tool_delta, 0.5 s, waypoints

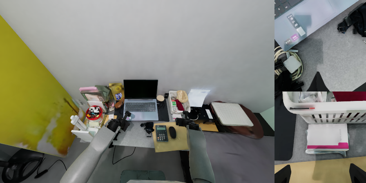R 406 875 391, -4 76 65, 100 9 -4, 78. L -93 788 322, 30 86 41, 81 0 -59, 0. Base. Camera 964, 0 76 65, 100 0 0

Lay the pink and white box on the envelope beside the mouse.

R518512527497509500501
